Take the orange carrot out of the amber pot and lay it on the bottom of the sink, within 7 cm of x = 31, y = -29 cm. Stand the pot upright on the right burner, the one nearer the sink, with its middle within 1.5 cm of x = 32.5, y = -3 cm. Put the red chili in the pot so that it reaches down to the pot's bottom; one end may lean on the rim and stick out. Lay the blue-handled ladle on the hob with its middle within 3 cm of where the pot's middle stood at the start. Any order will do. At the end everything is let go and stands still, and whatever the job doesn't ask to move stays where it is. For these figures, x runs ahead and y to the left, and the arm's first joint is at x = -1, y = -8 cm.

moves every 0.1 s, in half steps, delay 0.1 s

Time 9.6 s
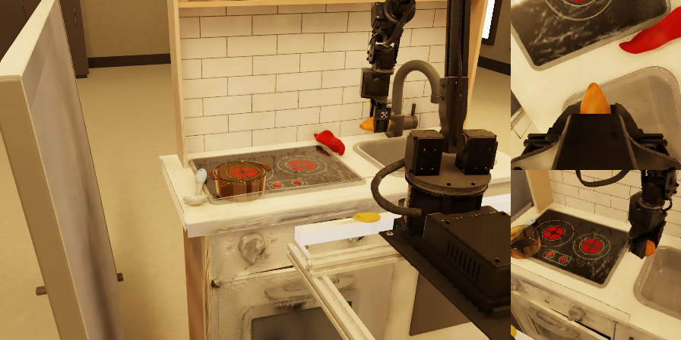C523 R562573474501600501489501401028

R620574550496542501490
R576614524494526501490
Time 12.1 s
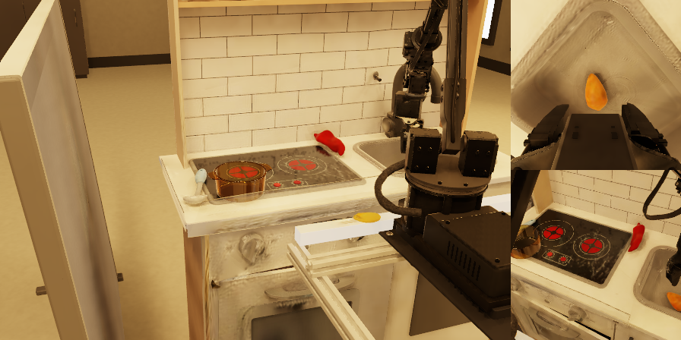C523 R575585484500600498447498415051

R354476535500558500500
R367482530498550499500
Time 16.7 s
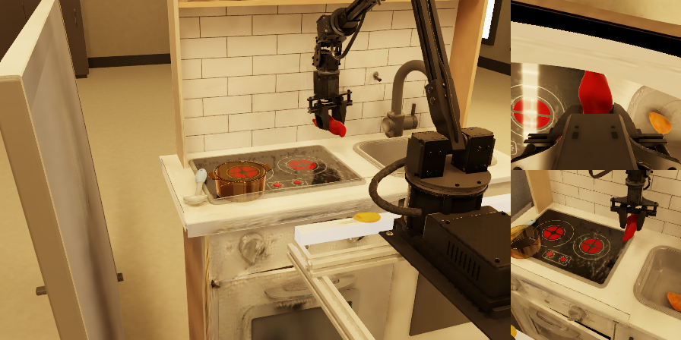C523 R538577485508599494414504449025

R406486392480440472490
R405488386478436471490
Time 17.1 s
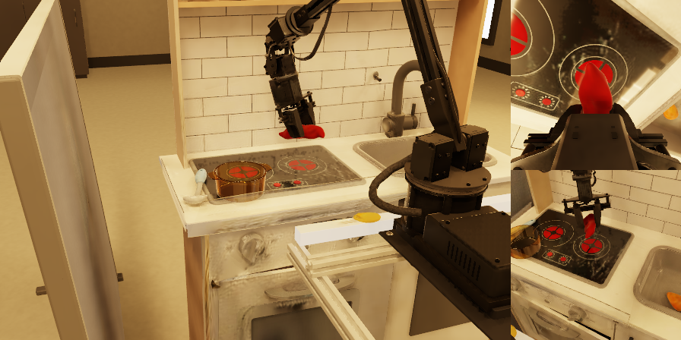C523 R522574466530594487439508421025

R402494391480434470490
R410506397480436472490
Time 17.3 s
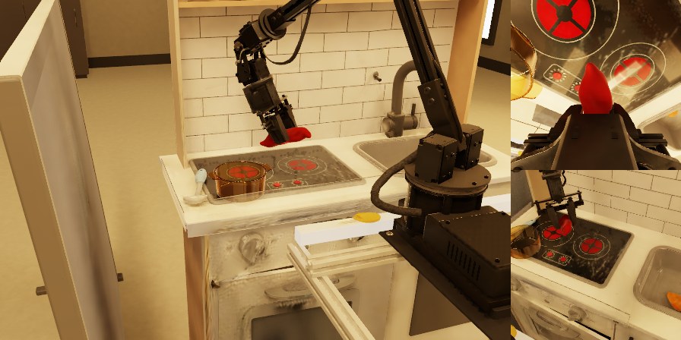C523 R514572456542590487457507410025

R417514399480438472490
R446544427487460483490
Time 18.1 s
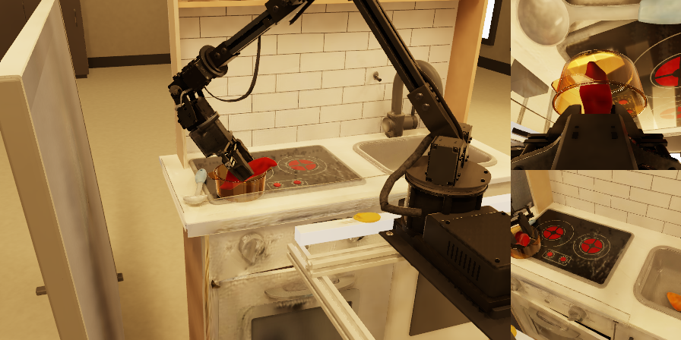C523 R500580439557582495491500400032

R503510497
R504510499
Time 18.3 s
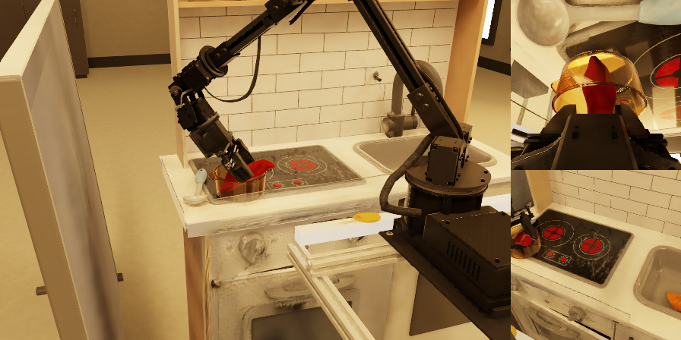C523 R500580439557582495491500400037

R503510497
R504508499
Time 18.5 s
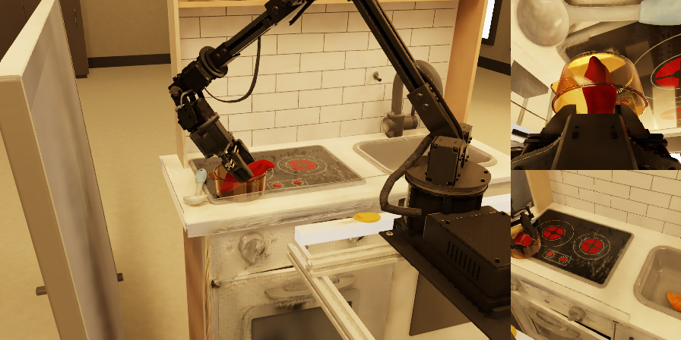C523 R500581439557582495491500400037

R502506500
hold
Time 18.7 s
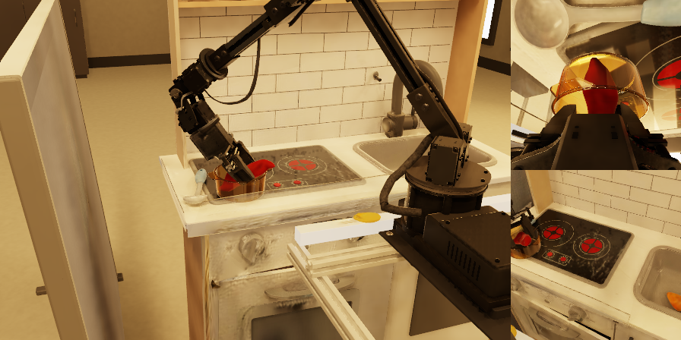C523 R500581439558581495491500400037

hold
hold
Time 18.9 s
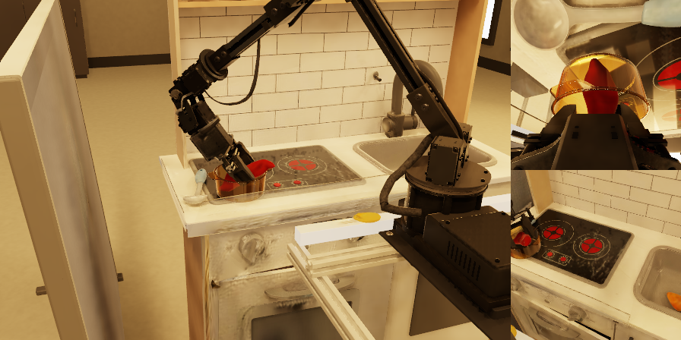C523 R500581438558581495491500400037

hold
R488470503
R477442506
R480448518499500521495
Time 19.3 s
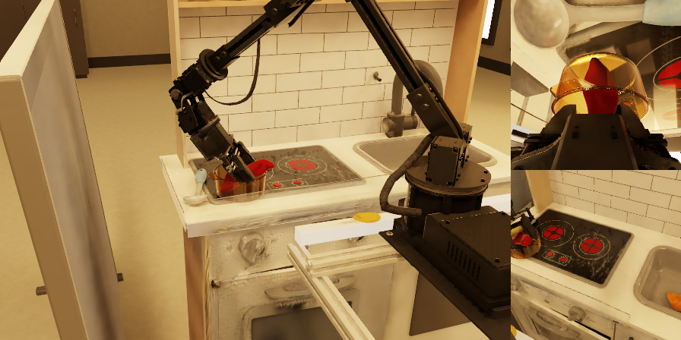C523 R500580439559580494490500400037

R484468527499498544495
R492476543499498568487
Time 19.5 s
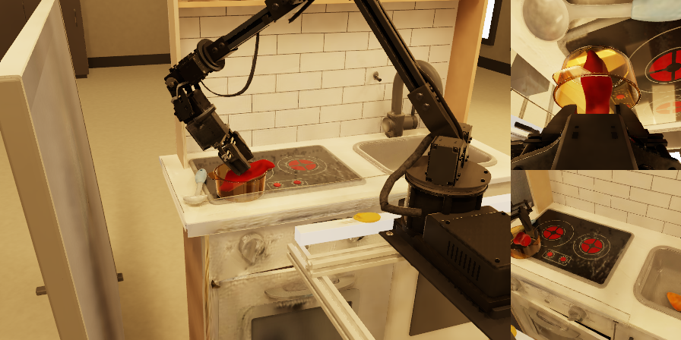C523 R498577440553584496493500400035

R501482551496502583489
R508494549498506566490
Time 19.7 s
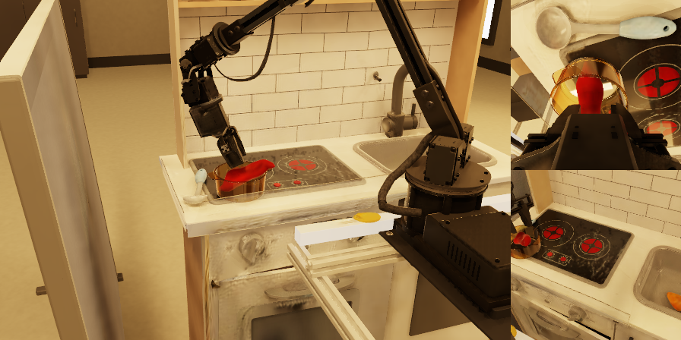C523 R495576443529595495497496400026

R512502540499508544495
R509502520499506521500
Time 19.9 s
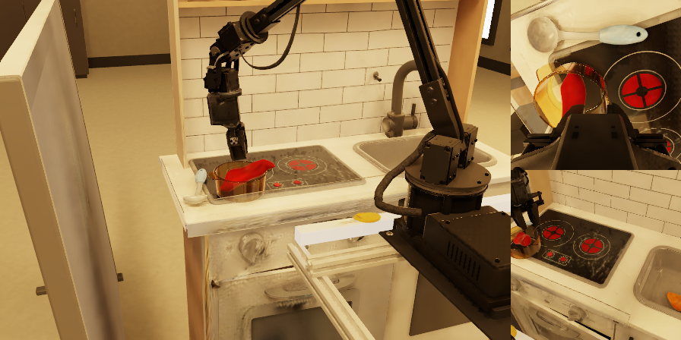C523 R496577448509599493497494400020

R506496509500504506500
R499492504
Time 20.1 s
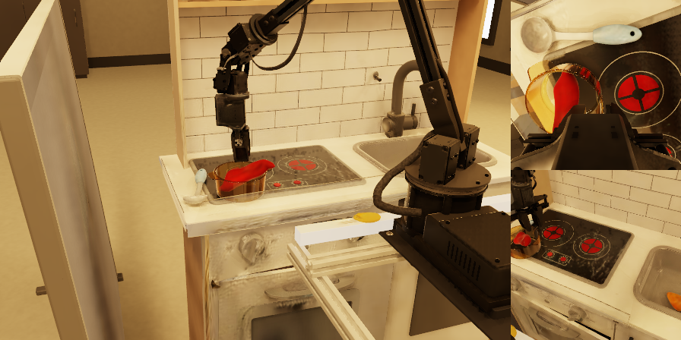C523 R497578449504600492496492400019

R499492502
R498492500
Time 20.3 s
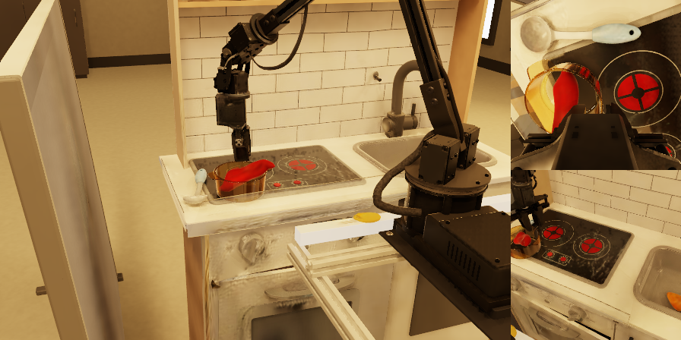C523 R497578449504600492496493400019

R497492503
R499494502
hold
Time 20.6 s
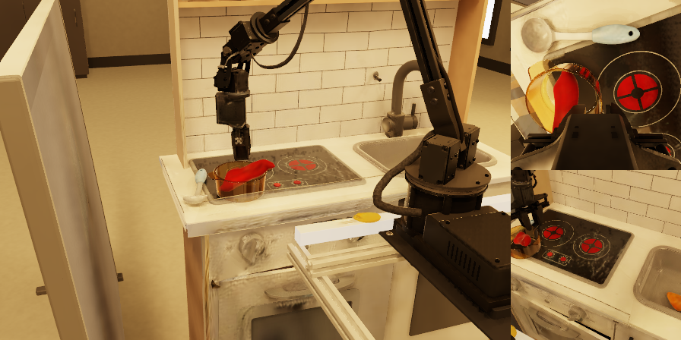C523 R497577449503600492496493400019

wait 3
R500524500
R501550498
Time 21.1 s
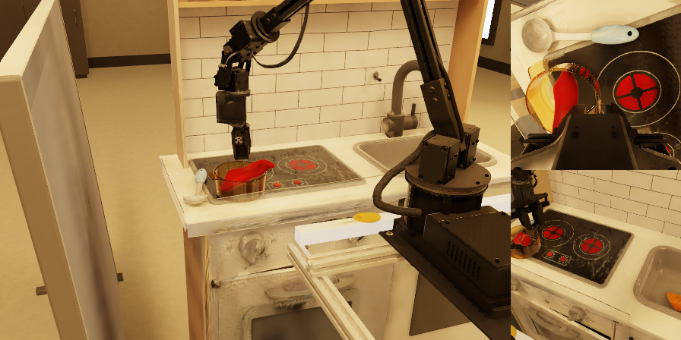C523 R497577449502600493496493400019

R505554497
R507548494
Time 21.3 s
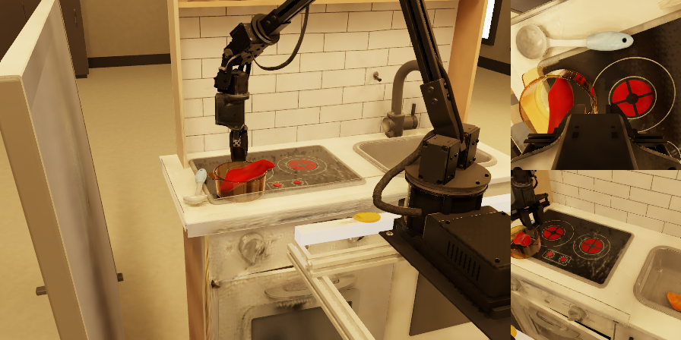C523 R496580450500600495496495400019

R505532495497500497482
R505518495498500499482
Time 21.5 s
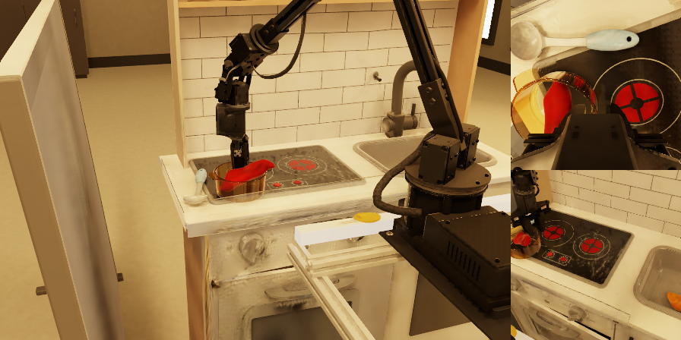C523 R496583450500600495496495400013

R503510497500500498493
R503508497
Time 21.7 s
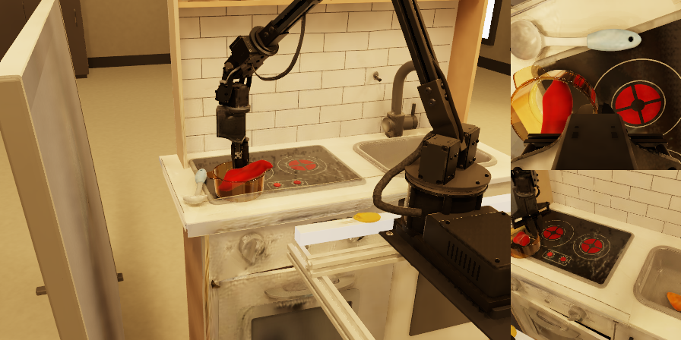C523 R496584450500600494497494400004

R503510497
R503510497
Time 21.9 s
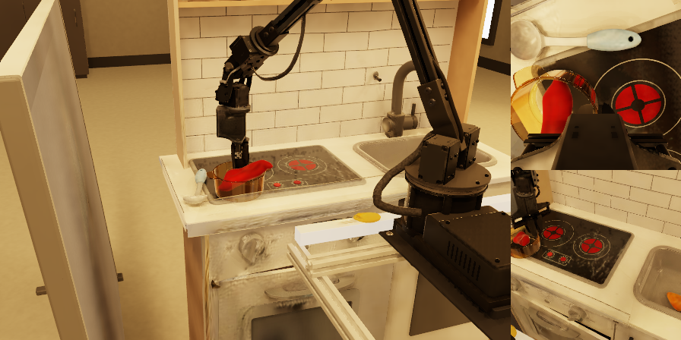C523 R496584450500600494497494400004

R500480500
R498452507
R499448504
R499456504
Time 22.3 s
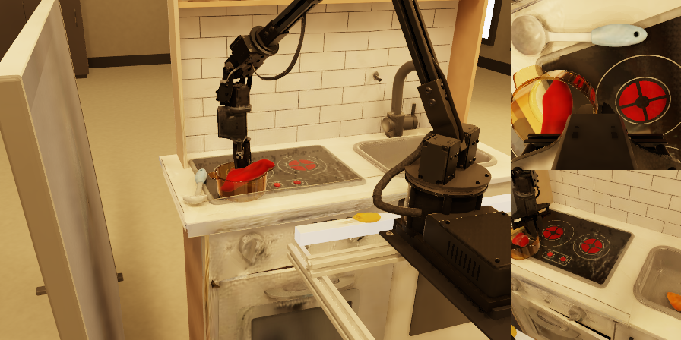C523 R497583448503600491497491400004

R495466505
R497480505
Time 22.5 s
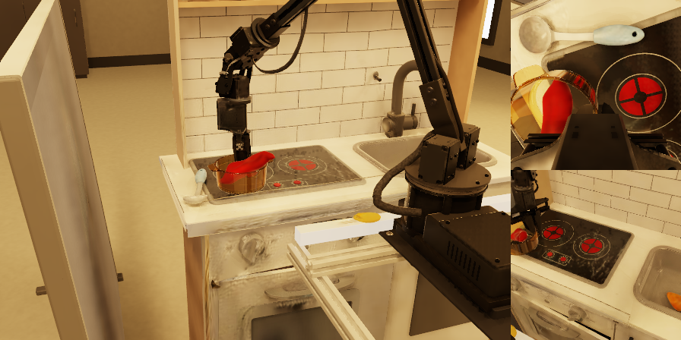C523 R497580449502600492497492400004

R497486505
R499488502
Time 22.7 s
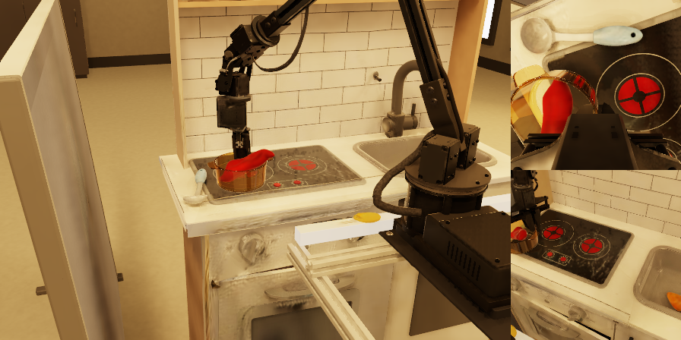C523 R497579449502600492497492400004

R499488502
R499488502
R499490502
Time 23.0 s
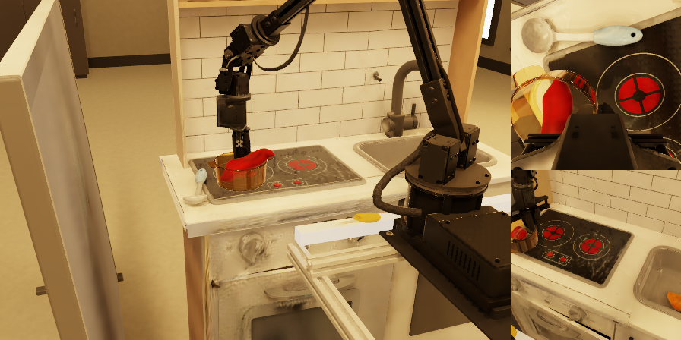C523 R497578449502600492497492400004

R499494502
hold
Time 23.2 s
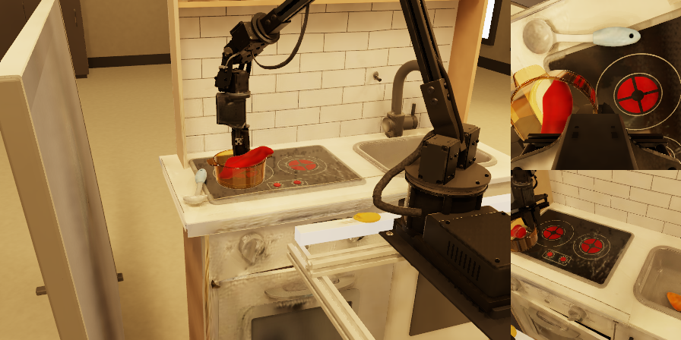C523 R496578449502600492497492400004

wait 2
R514504513
R527506526
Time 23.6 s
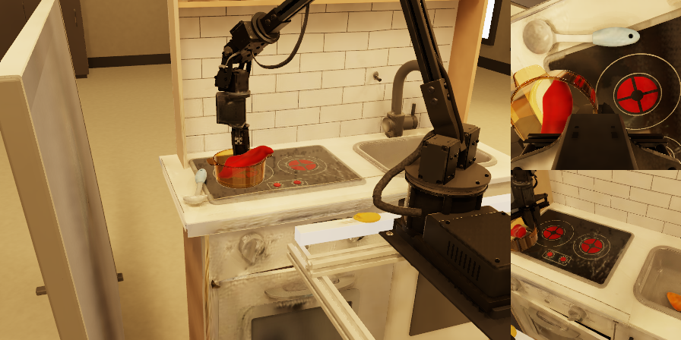C523 R497578449502600492497492400004

R552508551
R569510569
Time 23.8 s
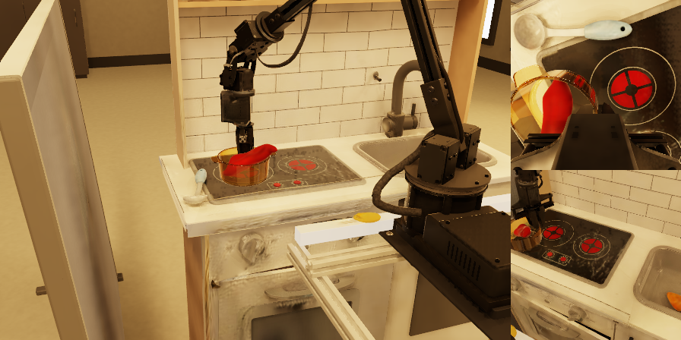C523 R499578452501600492496492400004

R580510579
R583506584
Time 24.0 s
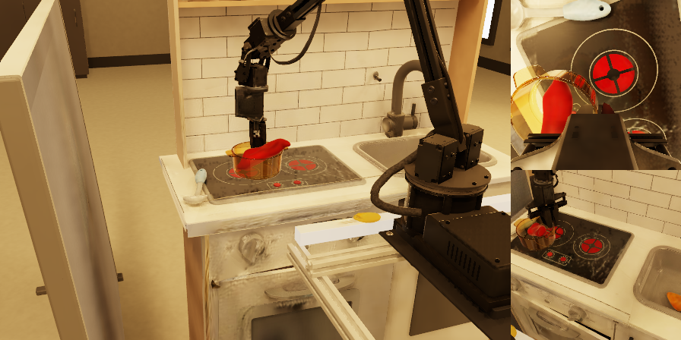C523 R505577459500600493497493400004

R583508584
R587510581498506499497
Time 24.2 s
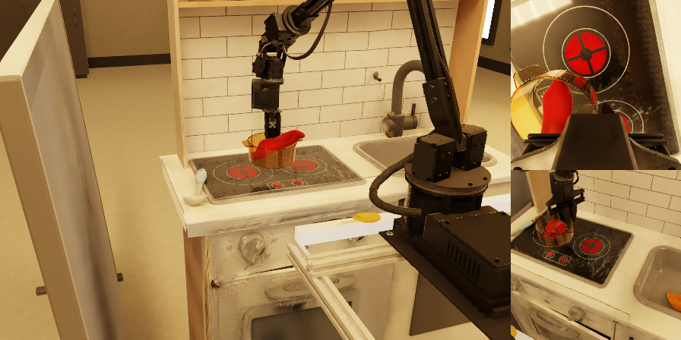C523 R512576467499600494497494400004

R568526565
R555542552
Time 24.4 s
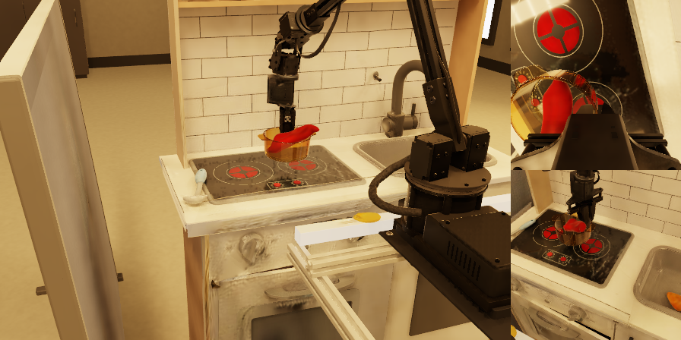C523 R519576475498600494495494400004

R530550521
R514550498
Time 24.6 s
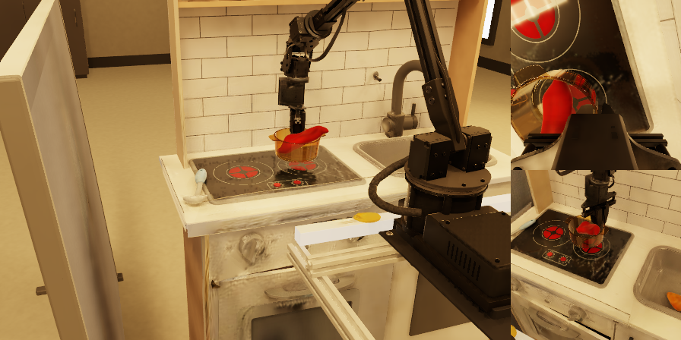C523 R523580478499600493494493400004

R506534492498498499517
R502518493498496499517
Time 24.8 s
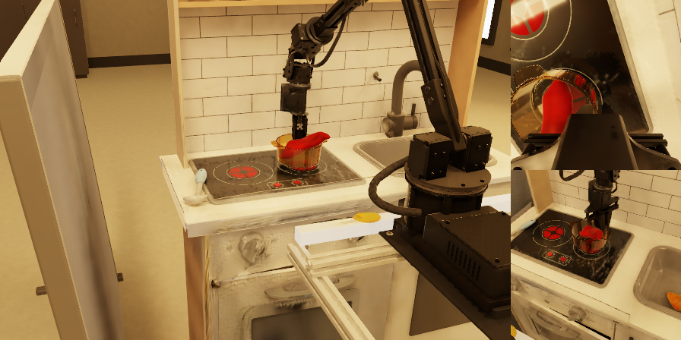C523 R523582479498600494493493400006

R502514493498496499513
R501512496
